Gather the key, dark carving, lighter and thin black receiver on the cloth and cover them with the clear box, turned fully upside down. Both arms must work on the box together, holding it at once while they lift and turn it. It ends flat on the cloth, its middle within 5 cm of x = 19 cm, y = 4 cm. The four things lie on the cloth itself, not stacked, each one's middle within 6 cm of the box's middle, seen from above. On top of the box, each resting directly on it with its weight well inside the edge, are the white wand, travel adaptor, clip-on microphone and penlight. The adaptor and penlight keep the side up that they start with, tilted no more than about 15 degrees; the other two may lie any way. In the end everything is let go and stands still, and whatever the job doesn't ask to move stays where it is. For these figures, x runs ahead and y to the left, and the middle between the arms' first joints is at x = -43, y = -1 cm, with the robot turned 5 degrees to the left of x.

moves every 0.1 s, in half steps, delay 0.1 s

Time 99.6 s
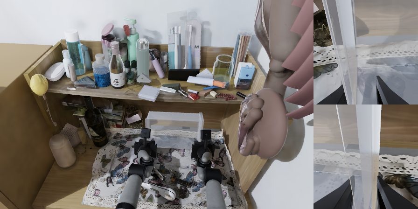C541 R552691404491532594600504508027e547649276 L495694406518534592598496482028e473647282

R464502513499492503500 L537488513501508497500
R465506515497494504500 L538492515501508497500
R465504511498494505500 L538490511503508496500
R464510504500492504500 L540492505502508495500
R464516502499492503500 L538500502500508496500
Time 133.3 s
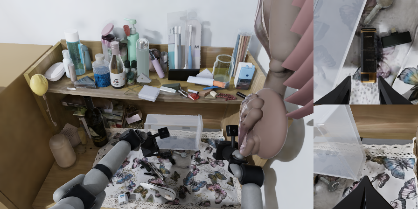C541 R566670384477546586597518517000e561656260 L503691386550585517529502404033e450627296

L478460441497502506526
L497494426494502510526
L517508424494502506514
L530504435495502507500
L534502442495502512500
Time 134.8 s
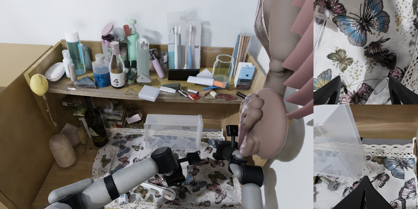C541 R566670384477546586597518517000e561656260 L523686349531595507522500402058e447628293

L518506471498502505500
L522502474
L514502483500500504500
L511502482
L514502483
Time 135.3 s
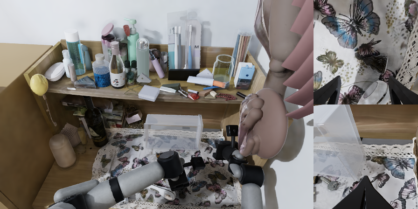C541 R566670384477546586597518517000e561656260 L527687344528596506521500402058e450628293

L508502489
L510502485499500503500e507494505
L512502484e508492507
L508502486
L502500495
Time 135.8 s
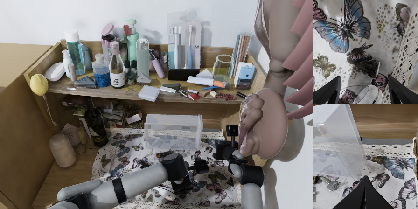C541 R566670384477546586597518517000e561656260 L529687342527596506521500402058e451628294

L499502494
L501502493
L501502493
L502502495
hold
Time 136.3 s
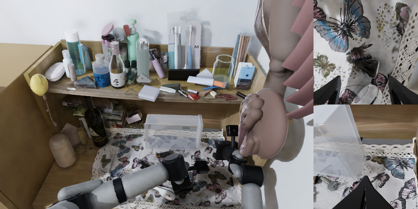C541 R566670384477546586597518517000e561656260 L529688342526596506521500402058e451628294

hold
L503522498
L504540500
L504546500
L501528502
L505518504
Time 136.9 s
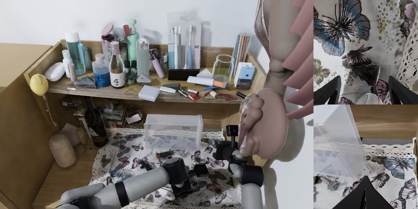C541 R566670384477546586597518517000e561656260 L529694341526596505521499402058e453630293

L506520506503502501500
L503522505
L503520501
L503516501
L502508503
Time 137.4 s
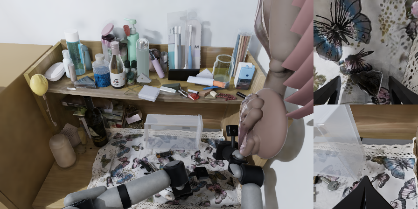C541 R566670384477546586597518517000e561656260 L530698342526597505521500402058e454632292

L502508503
L502512503
L502514503
L499514503
L502506503502502499471
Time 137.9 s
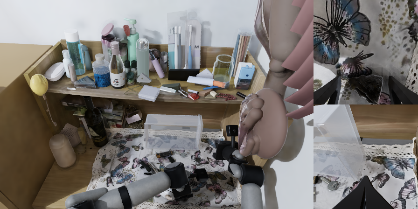C541 R566670384477546586597518517000e561656260 L530701342525597505521500402058e455632292

L502502503502502499471e499494503
L500502504502500499484
L498506501500502500489
L498504501500502500489
L497506499500500500489
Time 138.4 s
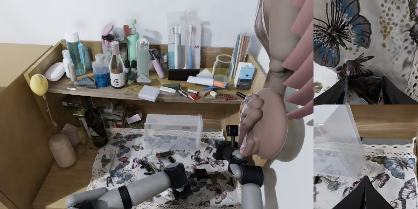C541 R566670384477546586597518517000e561656260 L531701342526596506520501402042e455632292

L497504499
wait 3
L498480501
L498458501
L492438514501496497490
L490426531502494495490
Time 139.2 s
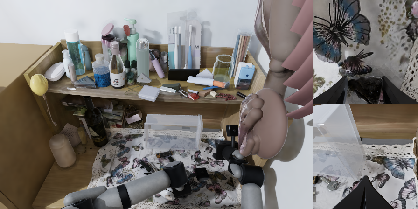C541 R566670384477546586597518517000e561656260 L530695342527596507520501402042e454631292

L485452554503488489490
L486478570504484486490
L490498563504484486490
L491506558502484487490
L501496564505484484490
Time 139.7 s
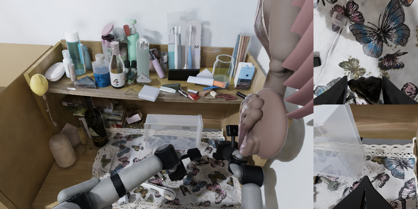C541 R566670384477546586597518517000e561656260 L527689356534593513531502405042e453629294

L499492567506484485490
L497494568506486485490
L498496570506486485490
L494496567507484487490
L508508555505488488490
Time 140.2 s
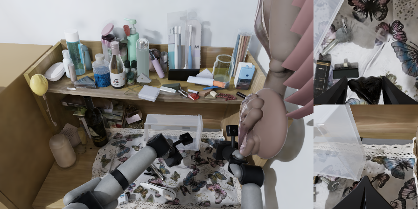C541 R566670384477546586597518517000e561656260 L524689376543587523545501411042e458630295

L520520544504492491490
L519522533501494493490
L515506519502496495490
L514506513
L517510514
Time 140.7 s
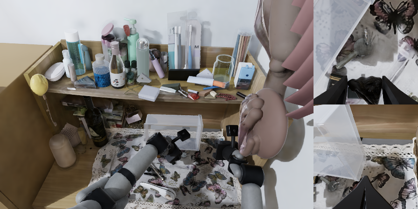C541 R566670384477546586597518517000e561656260 L527694383546585526549500413042e466630297

L514514508
L512506509
L511500512
L508498509
L508498509
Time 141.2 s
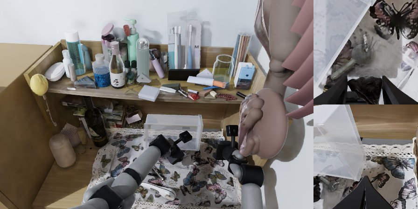C541 R566670384477546586597518517000e561656260 L529699383546585526549500413042e470628297

L508500509
L508502509
L508500509
L506496506500500500514
L502496503500500500512
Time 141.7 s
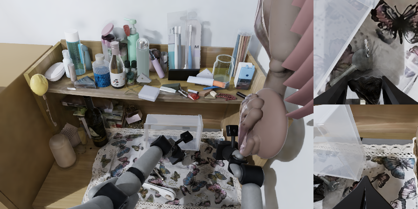C541 R566670384477546586597518517000e561656260 L531700385546585526549500413044e473627298

L501496502500498500509
L500494504
L500494504
L502494503
hold
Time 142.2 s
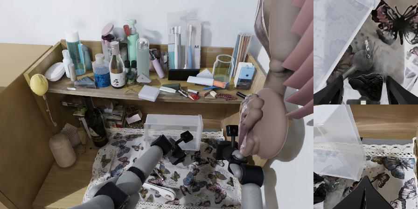C541 R566670384477546586597518517000e561656260 L531700385546585526549500413053e473627298

hold
hold
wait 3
L486476492
L473452485
L453452483502498495500
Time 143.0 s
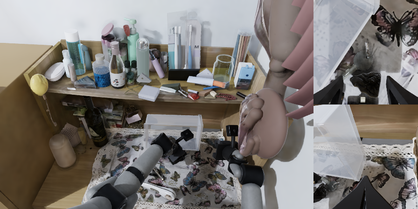C541 R566670384477546586597518517000e561656260 L530694385546584528550501413053e470628297

L437464482501492493500
L441480476496490493500
L440492483498484485460
L434490493503476477460
L424500495502472476463
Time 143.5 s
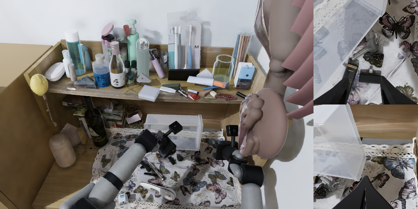C541 R566670384477546586597518517000e561656260 L518682383553577536558498419028e455636291

L429508487500474475483
L434502489501474474500
L436496492502474476500
L439496493504476475500
L441494494504476475500
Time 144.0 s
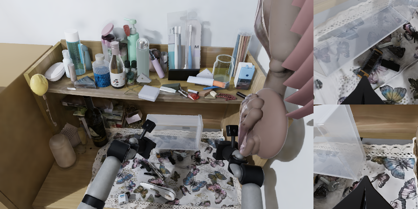C541 R566670384477546586597518517000e561656260 L498678384558561554576484437000e449649277

L442492507504476475500
L447486521505476472500
L472486516504486482500
R492498527501494502500 L491488533504494491500
R482494554502486503500 L500484557502496492500
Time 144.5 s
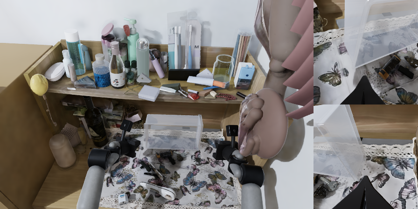C541 R566671385476546585597519517000e561655261 L485677387556552565583473451000e451653271

R476486564502484503500 L494478567502496492500
R484478546503490501500 L495474549506498494500
R488486536503492501500 L504482536
R487496535501490502500 L506494536
R487502530499492503500 L504498532
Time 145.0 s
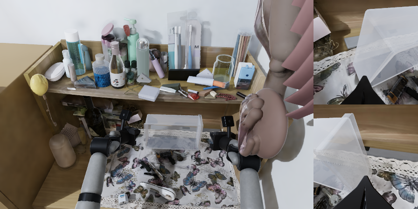C541 R562670396467545583594521527000e564649270 L484674399556548568583470453000e454647281

R489490529503494501500 L505490529
R487490526503494501500 L506484527
R488496520501494502500 L505492520
R491496517 L502496515
R492494514503496501500 L502496512
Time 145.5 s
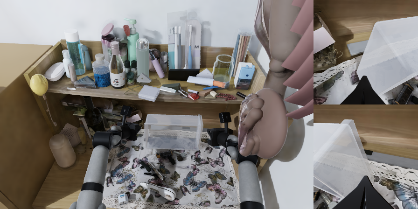C541 R561670401462545581593522531000e564644276 L484673405556549567583470453000e455642286

R490494515 L503494514
R492496514500496500500 L505496513
R490496515 L503496514
R492494511 L502498508
R492494507 L504496503
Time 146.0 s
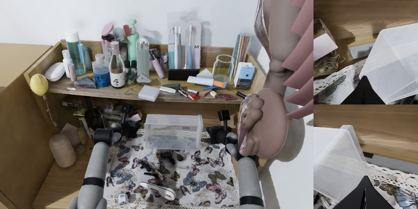C541 R560670404461545580592522533000e564642279 L484673408556549567583470453000e456640289

R492498502 L505498502
R492498502 L504500500
R495498503
R495498503
R497498502
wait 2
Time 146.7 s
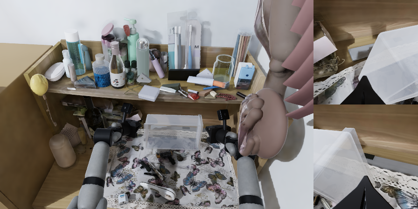C541 R559670404460545580592522533000e563642279 L484672408556548567583470452000e456640289

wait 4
R481502504 L519498501
R461502508 L538498502
R454500508 L551498501
R462498505 L550498499
R467496498503500501500 L544498496
R455492493506496503500 L555494492
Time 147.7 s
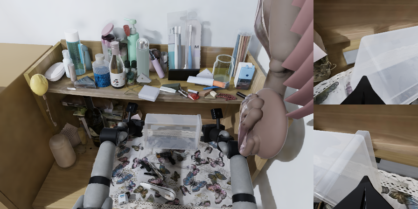C541 R553670406463545581593520532000e561644279 L489672409553549569585472454000e459641289

R458478482518496504500 L552474482513506495500
R458464475527496503500 L551458472523510492500
R459474472533498502500 L553466477531518490500
R462490473535502501500 L558480485533522489500
R465502471533506502500 L563488490533526489500
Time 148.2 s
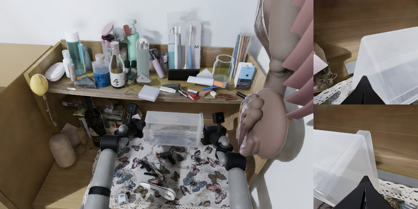C541 R554665402469528591595510530000e559650271 L490666408554535576584481449000e459645284

R465500474533506502500 L562490492533526489500
R464496477535504501500 L561490493534528490500
R460496479534504499500 L558484497535528489500
R457508481524500502500 L555496492526522492500
R457520481515496503500 L554502486519518494500
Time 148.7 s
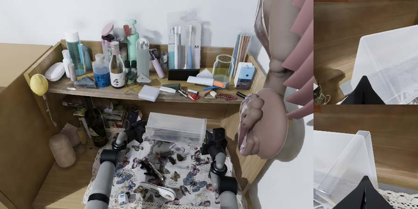C541 R556667395482500598598498518000e553657261 L493668408566509575575496434000e458646283

R457522481506494503500 L552508478510516494500
R456524479499492503500 L548516471503514496500
R451522470496490505500e501510469 L544512459499512498500
R448526456493490504500 L539516446496512497500
R447532452489490504500 L540522441494512497500
